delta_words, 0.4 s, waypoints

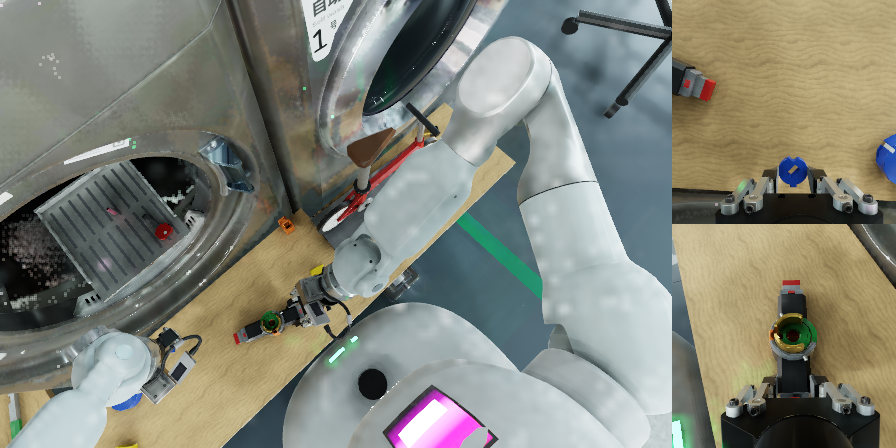R -100 920 80, -46 87 -19, -39 0 92, 36. L -353 883 14, -13 98 12, -68 0 -73, 32. Camera 1180, 0 95 31, 100 0 0

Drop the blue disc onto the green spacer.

R right 0 tipaway 0 close 16 L right 153 up 30 away 35 ccw 11 close 15
